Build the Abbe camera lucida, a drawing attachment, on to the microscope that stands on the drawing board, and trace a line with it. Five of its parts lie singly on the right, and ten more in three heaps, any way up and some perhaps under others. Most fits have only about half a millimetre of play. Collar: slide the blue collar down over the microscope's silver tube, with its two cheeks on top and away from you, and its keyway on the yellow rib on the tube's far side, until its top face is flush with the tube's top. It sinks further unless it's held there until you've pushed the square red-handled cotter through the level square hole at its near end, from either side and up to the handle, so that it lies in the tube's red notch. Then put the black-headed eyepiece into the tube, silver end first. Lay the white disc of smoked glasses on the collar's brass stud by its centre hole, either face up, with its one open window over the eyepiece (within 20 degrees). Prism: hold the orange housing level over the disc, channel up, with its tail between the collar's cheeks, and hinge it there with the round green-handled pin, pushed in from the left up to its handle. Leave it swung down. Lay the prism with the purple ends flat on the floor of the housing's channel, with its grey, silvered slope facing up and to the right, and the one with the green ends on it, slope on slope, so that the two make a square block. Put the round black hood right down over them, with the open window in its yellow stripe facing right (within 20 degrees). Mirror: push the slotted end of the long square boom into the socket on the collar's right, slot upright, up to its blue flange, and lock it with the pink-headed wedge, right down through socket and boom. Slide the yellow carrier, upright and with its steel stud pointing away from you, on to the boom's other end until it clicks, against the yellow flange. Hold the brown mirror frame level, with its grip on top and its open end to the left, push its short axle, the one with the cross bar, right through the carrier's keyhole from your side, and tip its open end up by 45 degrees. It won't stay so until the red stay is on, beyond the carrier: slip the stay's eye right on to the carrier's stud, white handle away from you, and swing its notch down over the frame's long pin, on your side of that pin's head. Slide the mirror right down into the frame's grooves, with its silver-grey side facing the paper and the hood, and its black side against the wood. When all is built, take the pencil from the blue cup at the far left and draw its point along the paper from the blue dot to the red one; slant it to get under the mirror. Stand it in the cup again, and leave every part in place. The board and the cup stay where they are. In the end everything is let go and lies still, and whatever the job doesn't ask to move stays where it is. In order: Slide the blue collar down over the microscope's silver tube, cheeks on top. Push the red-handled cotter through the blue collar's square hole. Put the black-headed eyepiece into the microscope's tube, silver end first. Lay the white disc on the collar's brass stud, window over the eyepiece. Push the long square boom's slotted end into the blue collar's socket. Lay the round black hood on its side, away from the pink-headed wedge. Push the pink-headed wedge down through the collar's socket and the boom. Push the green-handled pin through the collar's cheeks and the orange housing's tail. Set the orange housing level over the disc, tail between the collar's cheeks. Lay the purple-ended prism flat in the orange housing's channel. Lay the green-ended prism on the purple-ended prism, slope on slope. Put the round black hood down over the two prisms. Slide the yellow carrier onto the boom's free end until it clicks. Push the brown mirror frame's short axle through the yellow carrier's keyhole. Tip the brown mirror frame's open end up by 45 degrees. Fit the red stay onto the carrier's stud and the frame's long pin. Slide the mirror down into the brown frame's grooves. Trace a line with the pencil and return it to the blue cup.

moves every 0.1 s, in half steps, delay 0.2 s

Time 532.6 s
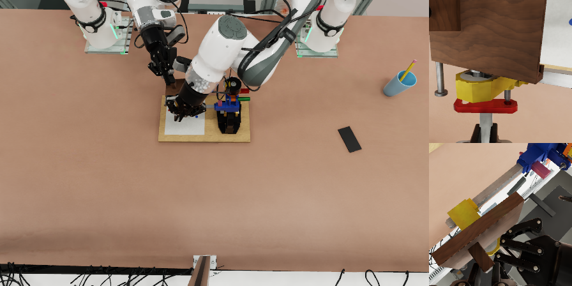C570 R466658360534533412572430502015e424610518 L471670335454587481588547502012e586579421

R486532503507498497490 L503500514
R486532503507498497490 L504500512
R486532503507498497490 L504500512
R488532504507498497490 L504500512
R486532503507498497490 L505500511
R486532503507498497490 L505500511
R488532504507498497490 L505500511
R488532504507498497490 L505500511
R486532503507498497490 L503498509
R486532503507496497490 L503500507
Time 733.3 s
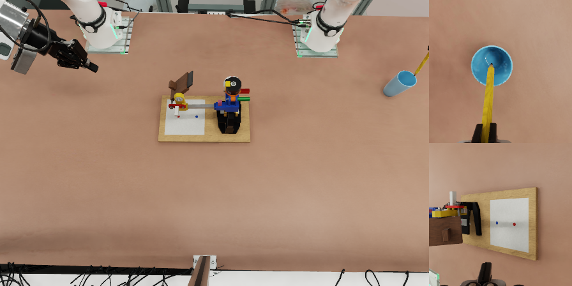C570 R411645364567574490426568502000e333563481 L695662399489599505448499415010e612556465

L496498499
L496498499
L496498502
hold
hold
hold
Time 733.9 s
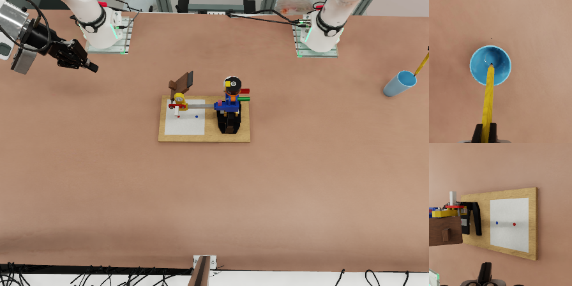C570 R411645364567574490426568502000e333563481 L695661399489599505448499415010e612556465

hold
L500518500
L500534500
L501562498
L502588497
L502604497
L501608496
L501598496
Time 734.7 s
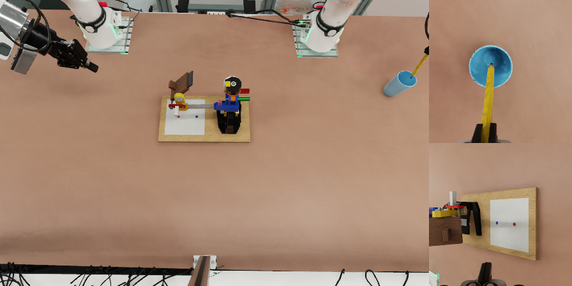C570 R411645364567574490426568502000e333563481 L695667399489599505448499415010e614555464

L501588496
L499576497
L499566497
L498554499
L498546499
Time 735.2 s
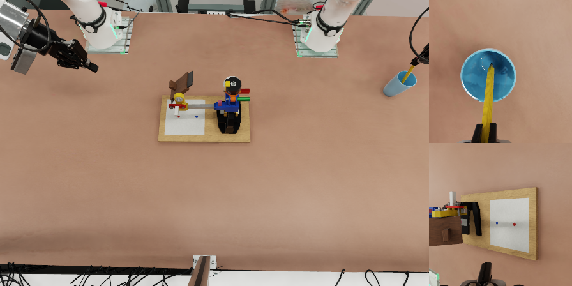C570 R411645364567574490426568502000e333563481 L695682399488599505447498415010e622554460

L500540500
L500538500
L500532500
L498532499
L497532501
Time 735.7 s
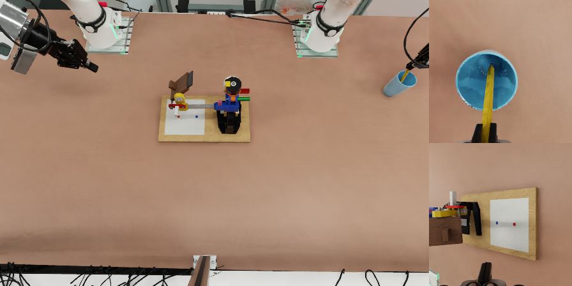C570 R411645364567574490426568502000e333563481 L695687399488599505447498415010e626554457

L499530502
L499530502
L499530502
L499526502
L499524502
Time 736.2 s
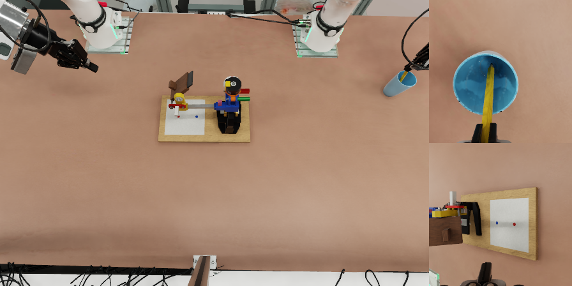C570 R411645364567574490426568502000e333563481 L695690399488599505447498415010e628554457

L499520502
L499518502
L499518502
L499516502
L498516503
